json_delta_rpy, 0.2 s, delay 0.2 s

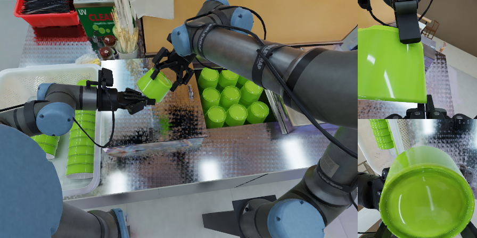R 466 -21 303, -54 63 -56, -14 -72 -68, 85. L 425 19 271, 3 -96 -29, -89 -16 42, 5. Camera 62 15 878, 42 -12 -90, -14 -99 6

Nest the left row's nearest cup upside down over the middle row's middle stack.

{"right": {"grip": 0.78}, "left": {"grip": 0.40}}
